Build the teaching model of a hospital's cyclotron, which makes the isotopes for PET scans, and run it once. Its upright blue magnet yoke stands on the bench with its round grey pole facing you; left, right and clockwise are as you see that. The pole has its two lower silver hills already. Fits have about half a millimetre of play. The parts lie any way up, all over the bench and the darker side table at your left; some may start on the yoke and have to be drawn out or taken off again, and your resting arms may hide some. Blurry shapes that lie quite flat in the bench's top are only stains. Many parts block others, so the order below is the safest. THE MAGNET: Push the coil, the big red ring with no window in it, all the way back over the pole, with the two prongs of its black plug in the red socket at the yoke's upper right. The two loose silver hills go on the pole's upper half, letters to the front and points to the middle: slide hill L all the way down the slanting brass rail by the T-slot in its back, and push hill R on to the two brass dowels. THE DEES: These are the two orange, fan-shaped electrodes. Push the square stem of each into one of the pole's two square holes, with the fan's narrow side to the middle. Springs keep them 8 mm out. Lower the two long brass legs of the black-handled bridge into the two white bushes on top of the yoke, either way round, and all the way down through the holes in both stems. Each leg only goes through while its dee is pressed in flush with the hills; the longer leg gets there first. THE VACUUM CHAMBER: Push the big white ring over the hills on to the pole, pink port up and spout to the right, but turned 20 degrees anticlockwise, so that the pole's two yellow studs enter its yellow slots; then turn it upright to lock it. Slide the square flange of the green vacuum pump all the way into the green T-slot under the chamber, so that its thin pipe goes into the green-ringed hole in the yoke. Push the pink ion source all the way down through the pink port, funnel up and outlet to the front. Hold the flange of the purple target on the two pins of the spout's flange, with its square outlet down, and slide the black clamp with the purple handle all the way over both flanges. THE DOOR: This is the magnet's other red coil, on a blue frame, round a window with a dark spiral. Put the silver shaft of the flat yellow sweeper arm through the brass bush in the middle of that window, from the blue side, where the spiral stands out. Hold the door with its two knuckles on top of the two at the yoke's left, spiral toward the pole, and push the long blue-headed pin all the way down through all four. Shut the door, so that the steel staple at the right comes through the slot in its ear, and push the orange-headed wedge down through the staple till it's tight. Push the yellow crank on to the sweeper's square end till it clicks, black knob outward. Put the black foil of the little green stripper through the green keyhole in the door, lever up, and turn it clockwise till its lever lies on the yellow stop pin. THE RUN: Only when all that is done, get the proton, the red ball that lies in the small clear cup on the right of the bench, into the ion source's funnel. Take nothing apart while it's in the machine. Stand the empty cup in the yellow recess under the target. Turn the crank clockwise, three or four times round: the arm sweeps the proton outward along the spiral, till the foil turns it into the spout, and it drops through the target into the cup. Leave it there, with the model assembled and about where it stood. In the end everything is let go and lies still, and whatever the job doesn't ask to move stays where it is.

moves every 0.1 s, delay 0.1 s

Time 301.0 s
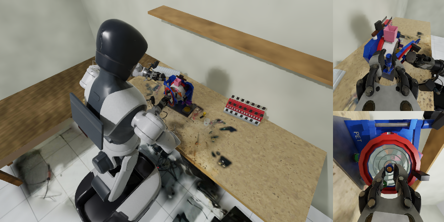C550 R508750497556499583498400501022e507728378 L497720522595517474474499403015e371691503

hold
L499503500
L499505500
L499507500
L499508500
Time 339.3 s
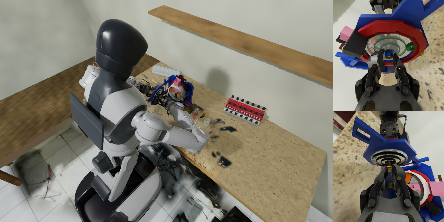C550 R488742485447533578541430558011e544699365 L480748502590518460460571442022e366692500

hold
hold
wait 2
R496500503
R493500505
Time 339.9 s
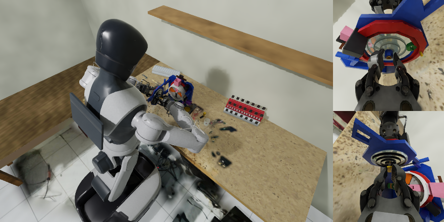C550 R487742486447533578541430558011e544700365 L480748502590518460460571442022e366692500

R495500504
R496500503
R495501504
R494500504
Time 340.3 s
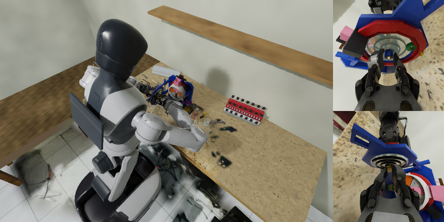C550 R485742487447533578541430558011e543700367 L480748502590518460460571442022e366692500

R497500503
R497500503
R496501504
R497501503
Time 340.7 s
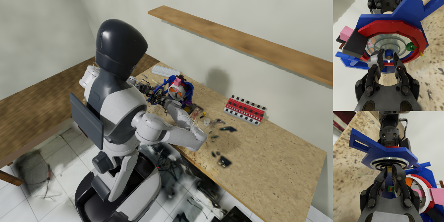C550 R483742489447533578541430558011e543701369 L480748502590518460460571442022e366692500

hold
hold
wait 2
R501500500500500500514
R501500500500500500514
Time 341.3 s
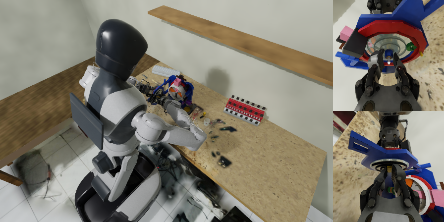C550 R482742489447533578541430558012e542701369 L480748502590518460460571442022e366692500

R501500500500500500511
hold
hold
hold
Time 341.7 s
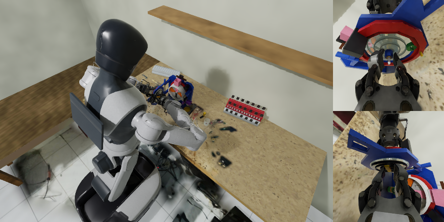C550 R482742489447533578541430558024e543701368 L480748502590518460460571442022e365692500

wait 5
R507495489 L506500496500492500490
R514491477 L512500492500484501490
R520489473 L514500491499481501490
R521488473499500501500 L514500492499481500490
R525490477499500503511 L515500493499482500490
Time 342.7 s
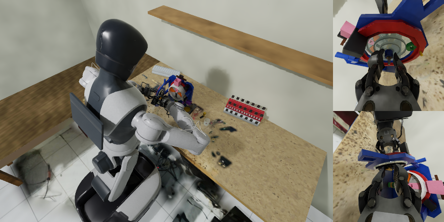C550 R488739481446533577541430559024e545698361 L485748498596518480473570434022e362693497

R529492480498500503511 L516500494499482500490
R533495485497501503528 L517500495500481500490
R535494489498501504523 L517500496500481501490
R538497491498501504524 L517500498499481500490
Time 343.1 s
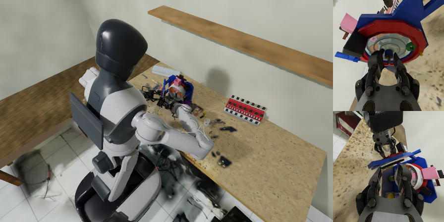C550 R498735473443532576545434561048e547692352 L492748496598519508492570429022e362698493

R539499493498501503513 L517500499499481500490
R538500495498501504518 L518500500500481500490
R536500495498500505513e504490501 L518500501500481500490
R534501496497500504507e504491504 L518500503500482500490
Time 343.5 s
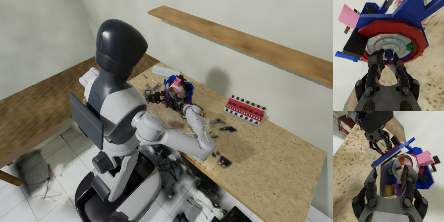C550 R513734470441530575549439562072e548689349 L499748495592519535512570430022e370708488

R537502498497501503500 L518500504500482500490e530528476
R538501499498501504511 L518500505500481500490e534527474
R537502500497500504511 L518500507500480499490
R536503501497500504520 L517500508500481499490
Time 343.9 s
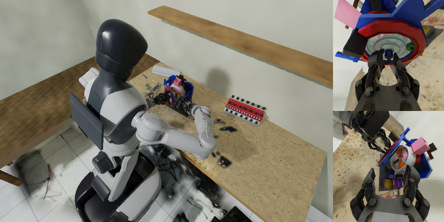C550 R527734468439529574552445565083e549687351 L507748496579519559531570436022e383719479

R536502502498501505514 L517500509500481500490
R536503502497501505508 L514500508500485500490
R533504503497500504500 L510500507500489500490
R521502504 L506500504500494500490e513505484
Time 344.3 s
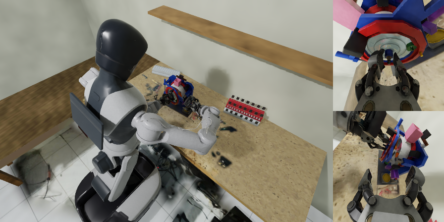C550 R541734468436527573556452567099e550687357 L513748499562519576546570445022e398724471

R517502503498500503500 L504500504500495500490e509505485
R516502502498500505500 L503500504500495500490
R518503503498501504500e501495520 L503500503500495500490
R513503502498500503500e501494519 L503500503500496500490
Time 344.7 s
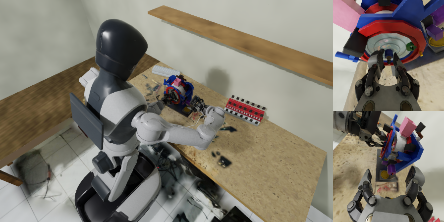C550 R548734469435524572559456568100e550687364 L515748501556519581550570449022e403725466

R510503502 L502500503
R504501502 L503500504500495500490e509502487
L504500505500493500490e515502483
L504501504500494500490
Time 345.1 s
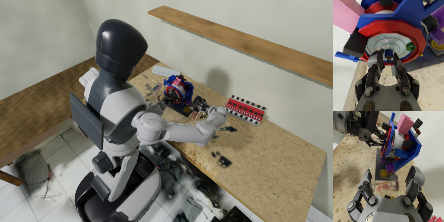C550 R552735469435524572560458568100e550685368 L516748502551519584553570452022e407726462

L504500505500494500490
L504500506500493501490
L504500505500493501490
Re501495504 L502500503500497500490e508500489
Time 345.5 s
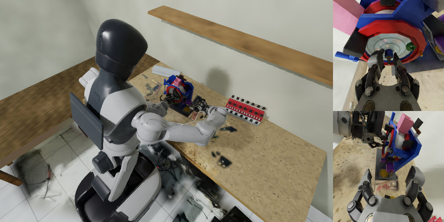C550 R552735469435524572560458569100e550685368 L518748503543519588557570457022e412725458

Re501495504 Le501501492
hold
hold
hold
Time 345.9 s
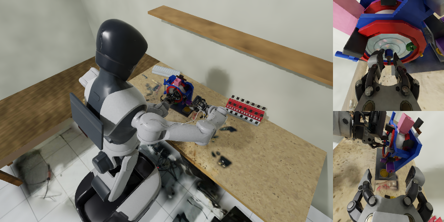C550 R552735469435525572559458569100e550684369 L518748503542519589558569458022e414725456

hold
hold
hold
hold
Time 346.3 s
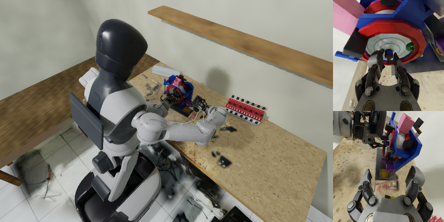C550 R551735469435525572560458569100e550684369 L518748503542519589558569458022e414725456

hold
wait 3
L500500502501500501514
L500500502501500501511
L500500501500500500509
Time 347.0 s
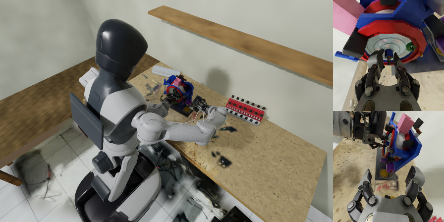C550 R551735469435525572560458569100e551684369 L518748504541519589558570458027e414725456

hold
hold
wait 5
L494497487
L488495474
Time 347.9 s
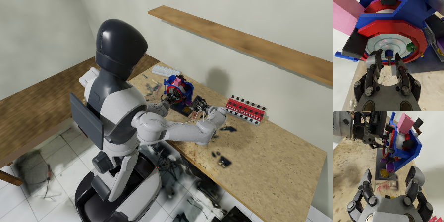C550 R551735469435524572560458569100e551684369 L518747503541519589558570458032e413726455

L486496468
L477497476496496499500e483508472
L469497483492492496500e480507465
L471501489491492496500
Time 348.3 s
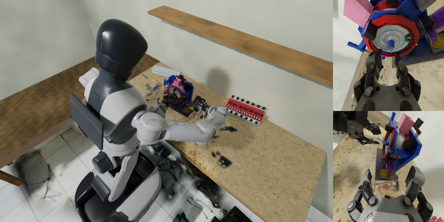C550 R551735469435524572560458569100e551684369 L510744493538520590561567459032e408728448

L471502499493493497500
L467501508493493496500e478503479
L466501511493493496500e476502476
L465504513493493497500
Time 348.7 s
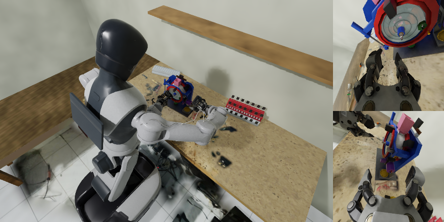C550 R551735469435524572560458569100e551684369 L498744493531528591569559458032e400730440

L467503515494494497500
L468503516494494498500e480499488
L468503516494494498500e481498485
L467504517494494497500
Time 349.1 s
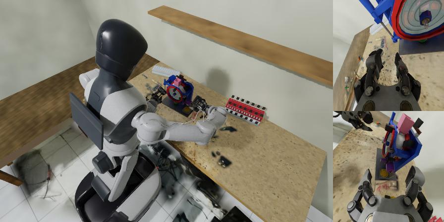C550 R551735469435524572560458569100e551684369 L485745499524535590575552459032e391730436

L469504518495495497500
L470503519495495497500
L469503520495494498500e484498495
L470502520496494498500e486497494
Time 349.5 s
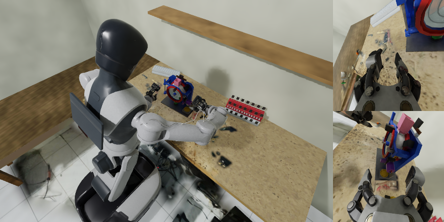C550 R551735469435524572560458569100e551684369 L473746507519542589580545461032e384729435

L470504519495495498500
L469504520495495498500
L470503520496495498500
L471503521496495498500
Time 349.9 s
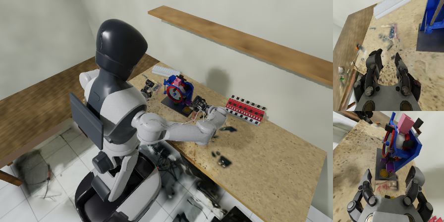C550 R551735469435524572560458569100e551684369 L461748515514548587585539464032e378728435

L470503522496495498500
L471503521496495498500
L471504521496495498500
L470503522496495498500
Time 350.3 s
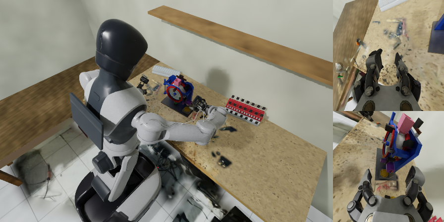C550 R551735469435524572560458569100e551684369 L450749523510553584588534468032e372727437

L471503522496495498500
L472503522496495498500
L471504523496495498500
L471504523496495498500
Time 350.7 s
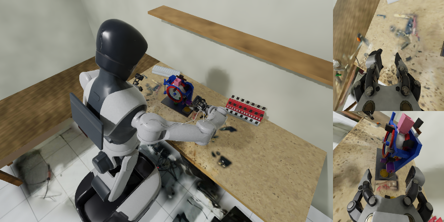C550 R551735469435524572560458569100e551684369 L439751532507558581592528472032e368726440

L471504523496495498500
L471505523496495498500
L471505522496495498500
L471506523496495498500
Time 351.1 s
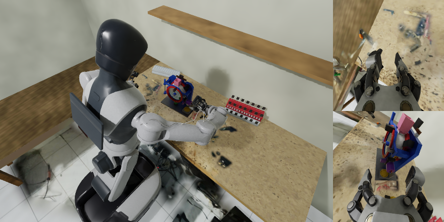C550 R551735469435524572560458569100e551684369 L428753540504563577594523476032e365725442

L471506524496495498500
L473505524496495498500
L473505524496495498500
L472506525496495498500
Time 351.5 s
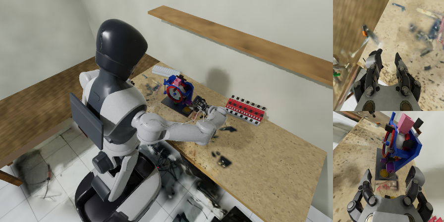C550 R551735469435524572560458569100e551684369 L417755549502568573597518481032e364724445

L473506524496495498500
L474506524496495498500e506501513
L473507525495494498500
L474507524495494497500
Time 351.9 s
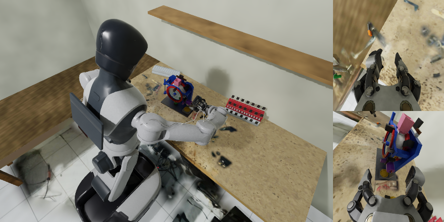C550 R551735469435524572560458569100e551684369 L407758559499573568598514486032e365724450

L475507525495495497500
L475509525495494498500
L476508524496494498500
L478510524495495497500
